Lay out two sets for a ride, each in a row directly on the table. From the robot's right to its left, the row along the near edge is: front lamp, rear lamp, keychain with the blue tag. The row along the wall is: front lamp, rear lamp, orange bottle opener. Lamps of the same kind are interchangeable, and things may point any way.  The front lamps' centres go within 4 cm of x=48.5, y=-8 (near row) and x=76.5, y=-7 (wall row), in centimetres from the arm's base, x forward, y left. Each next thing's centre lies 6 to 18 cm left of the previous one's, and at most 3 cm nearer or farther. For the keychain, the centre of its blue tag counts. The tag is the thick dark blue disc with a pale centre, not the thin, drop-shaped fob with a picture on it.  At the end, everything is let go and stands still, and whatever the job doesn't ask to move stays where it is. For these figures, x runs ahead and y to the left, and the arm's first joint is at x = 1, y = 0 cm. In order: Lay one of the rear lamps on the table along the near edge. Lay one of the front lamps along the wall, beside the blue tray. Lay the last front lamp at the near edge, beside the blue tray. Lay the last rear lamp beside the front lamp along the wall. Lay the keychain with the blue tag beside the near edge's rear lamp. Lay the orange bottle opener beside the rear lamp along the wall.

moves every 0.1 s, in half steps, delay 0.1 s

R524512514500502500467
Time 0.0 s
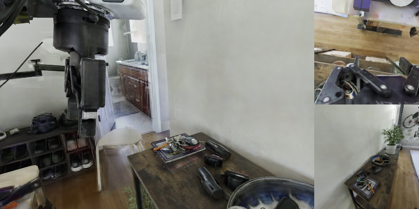C519 R469534314483597484445504583088e372428292

R547524526500504500467
R557528532500506500471
R571536542502516499481
R579542549502524499491
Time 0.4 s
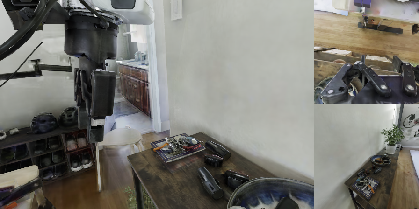C519 R473537316484598484446505584059e376427294

R583544552503528498500
R587548554503532498500
R588550556503536498500
R583546552502536496500
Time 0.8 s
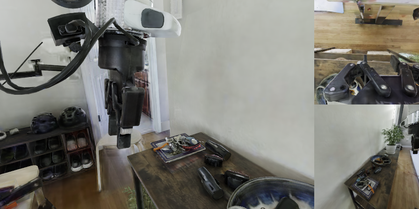C519 R483543322485598488456504590055e389425299

R584546553502538496500
R584548553504540495500
R580544551504538495500
R583546552504538495500
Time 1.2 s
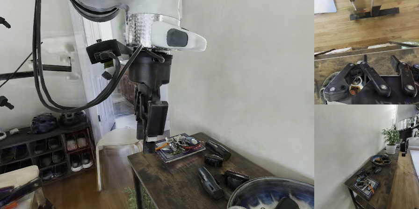C519 R494550328486599492473504596055e403425304

R586548552501540495500
R580546551501538495500
R581548553501538495500
R584550553501540495500
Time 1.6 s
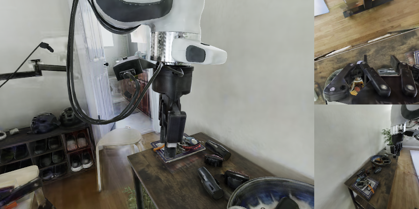C519 R504557333488599496490503599055e414428309

R580548551501538495500
R583548552501538495500
R586550552503540494500
R583548552501538495500
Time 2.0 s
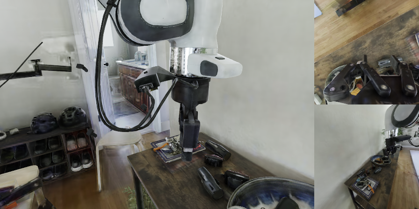C519 R514563339491600498508503600055e424432313

R583550552501538495500
R586552552501540495500
R583550552501538495500
R585552551500538493500
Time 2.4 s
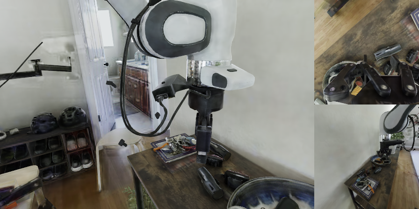C519 R525570345494600500526502597055e434437318

R586554550499540494500
R580550546499538494500
R582550545499534494500
R579546540499530494500
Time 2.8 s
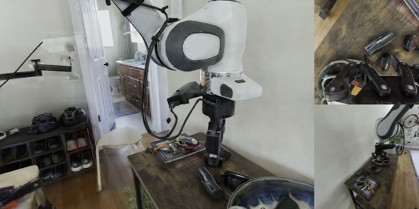C519 R535576352497600500542501591055e442444323

R570540533500524496500
R563536529499520498500
R555530524499516498500
R549526520499512498500
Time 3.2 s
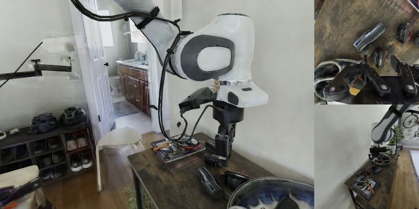C519 R543582356499600500551500586055e448451326

R536520518500510500500
R530516515498508501500
R526512513498506501500
R523510512
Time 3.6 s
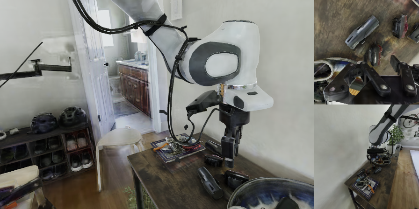C519 R548584358501600501554499584055e451455328

R518510511
R506508503498504504500
R496508498498504504500
R492506493499504505500
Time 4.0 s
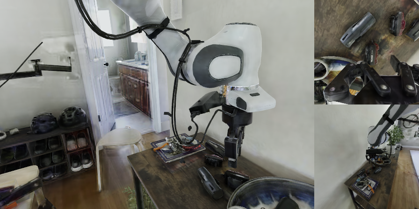C519 R550586360502600501554499584055e452457329

R493504495499504505500
R493502495499504505500
R494502497500504504500
R494502497500504504500
R494502497499504503500
R494502497
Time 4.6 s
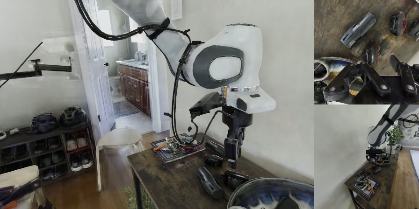C519 R550586359501600501555499584055e453457329

R495500499
R497500502
hold
hold
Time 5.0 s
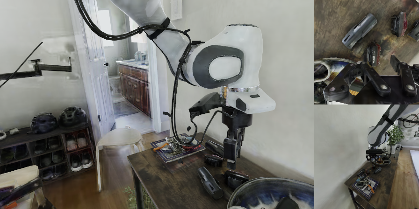C519 R549586359500600500555500583055e452457330

hold
hold
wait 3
R509510488492502491513
R517520477485504478513
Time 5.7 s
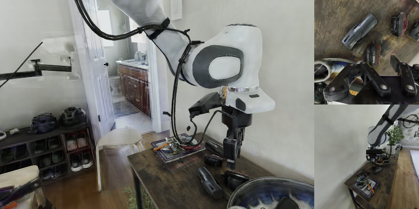C519 R549586359500600500556500583056e452458330

R522534478477504467509
R520546486472502459500
R511552496477500467500
R504552502485498478500
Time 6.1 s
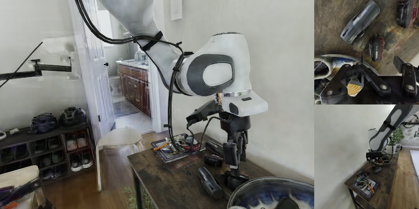C519 R552590356513599489559501581068e451459335

R504546500492498486500
R509530492497496490500
R512524489498496492500
R509520492499496494500
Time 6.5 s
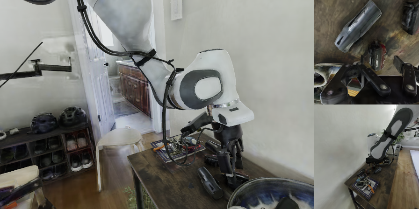C519 R551597356518597485560502580067e450463341

R508520498499496494500
R507516500499496494500
R503514501499496494500
R498510501500496496500
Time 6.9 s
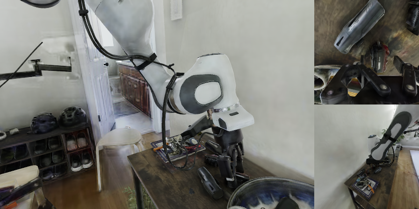C519 R551599356518597484560502580067e451464341

R494506501500496496500
R497504502500496496500
R497504502500496496500
R498502501500494496500
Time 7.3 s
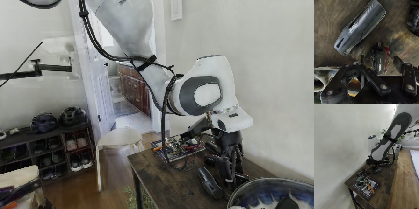C519 R551600356518597484560502580067e451464341

R498502501500494496500
R498502501500494496500
hold
hold
hold
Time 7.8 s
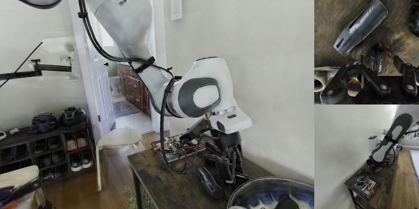C519 R551601355520597484558501581067e451464341

R498496504
R498496504
R498496504
R498496501
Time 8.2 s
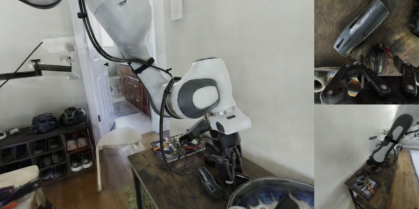C519 R551601355521597484558501582067e451464341

R498496501
R499496498502502499460
R499498498500502500460
R499498498500500500460
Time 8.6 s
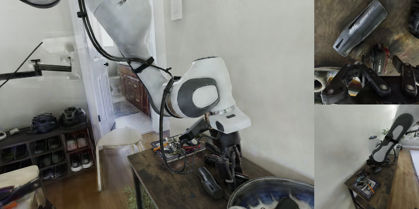C519 R551600356521597485558500581058e451464341

R499500498500500500460
R499500498500500500460
R499502498500500500461
R500502500500500500462
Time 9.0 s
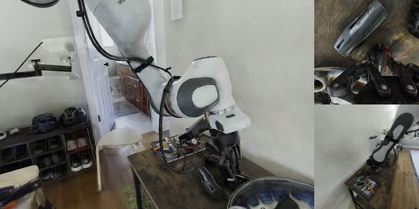C519 R551600356521597485558500581038e451463341

R500500500500500500462
R483482507
R466464513
R466424513
R469390511
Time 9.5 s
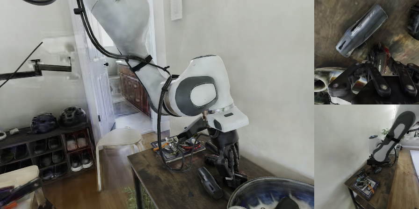C519 R549598357521597485558500581038e449461341

R451392503500506500490
R425408495497510502490
R410436492498514504490
R397464493496516505490
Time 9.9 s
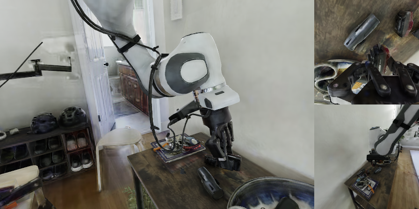C519 R544585359522596486559498580038e442452338

R392480493496518505490
R397488493495518503490
R398488494497520502490
R399486496498520501490
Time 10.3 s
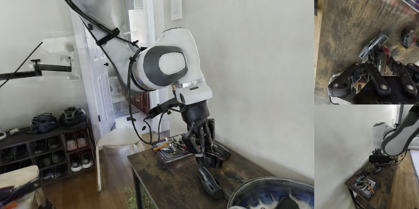C519 R529583359520597484566500576038e433445338

R403486496500520500490
R406484497500520500490
R406484497499520498490
R411484498499520498490
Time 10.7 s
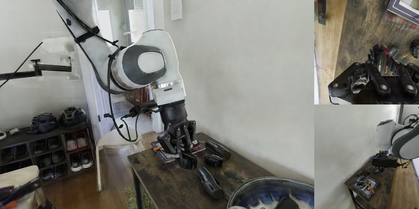C519 R514583360517597481572501569038e426440337

R412498500501518497490
R414510499502518499490
R435514499501516497490
R469532502501510497490
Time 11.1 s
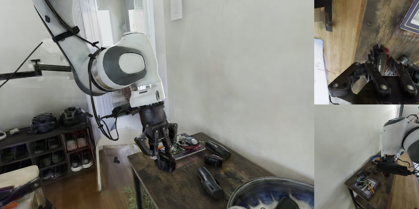C519 R499585360515597479578502563038e421437336

R501542506501506497490
R520544507
R528550509
R532550512
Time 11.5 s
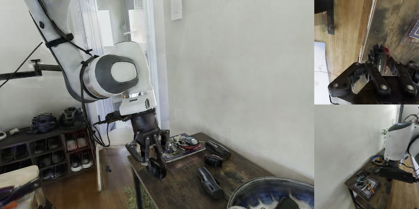C519 R494590360514597479579501561038e421438338

R536546514
R538536513
R536532514
R532528512
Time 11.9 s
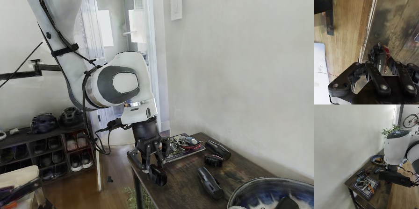C519 R495595360514597479580501560038e423441342

R530526513
R529522511
R525516507
R522512501
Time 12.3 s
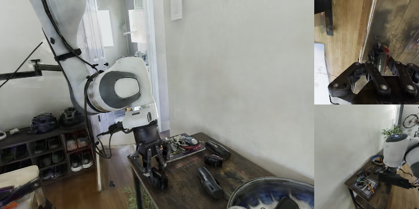C519 R495598360514597479580501560038e424443344

R519510501
R519508501
R519506501
R520506502
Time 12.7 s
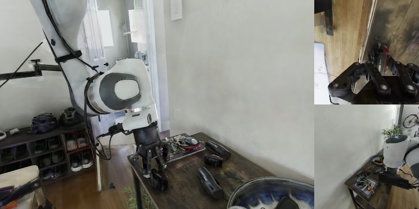C519 R495599360514597478580502560038e425444345

R520504502
R520504502
R520504502
R520504502
R517504502
R515502503
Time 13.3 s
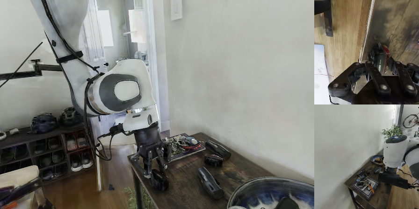C519 R496599360515597479581501559038e425444345

R510502501
R504500500
hold
hold
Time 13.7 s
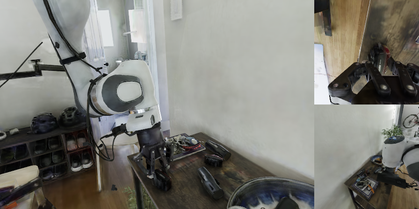C519 R498600361515597479580500560038e426445346

hold
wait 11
R497498499500500500515
R497498499500502500515
R497498499500502500515
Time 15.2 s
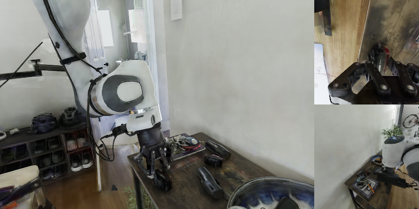C519 R498600360515597479580500560041e426445346

R497498499500502500509
R488472495
R478446490
R496416500
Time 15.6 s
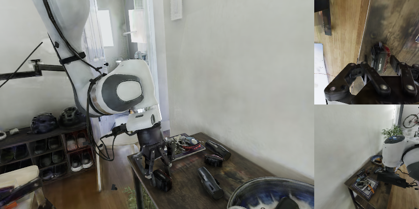C519 R498599360516597479580500560053e425444345

R514392513
R544410528
R568436537502500499500
R586466541
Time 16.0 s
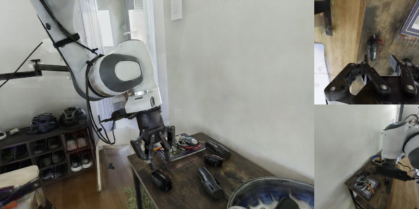C519 R500586363515597480581499559053e421439339

R576490532
R581506536503502501500
R585516543509504499500
R595520549513506499500
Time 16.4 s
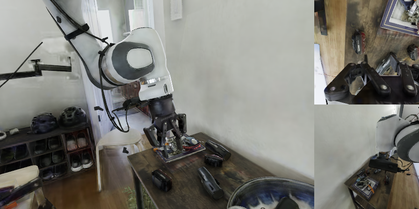C519 R509581368517597483581496558053e422439339

R581520541512506500500
R588522544513506499500
R591522549515506498500
R599522556519506496500
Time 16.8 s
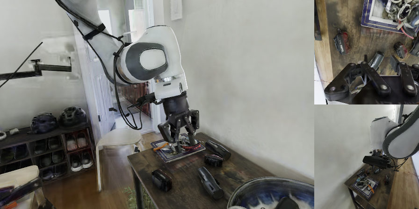C519 R519581373517598490583491555053e427443340

R586524550514506496500
R589526550516506495500
R593528553518508494500
R597526557519508493500
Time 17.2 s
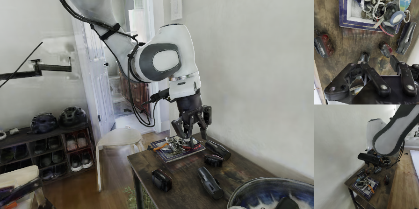C519 R530580379519598497585486551053e433447342

R599526556519508493500
R592528551518508494500
R582530545518506494500
R563530537513506495500
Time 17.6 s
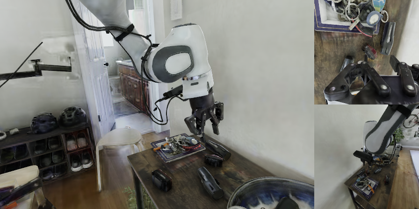C519 R541580385522598504586479546053e439452343

R556530533511504496500
R547528530508504498500
R544526528508502498500
R540526525508502498500
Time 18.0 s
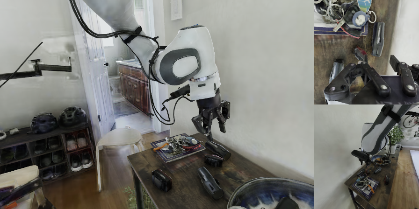C519 R547581388524597508587475543053e442455343

R536526523506502499500
R534526519506502499500
R534526519507502500500
R532526519507502500500
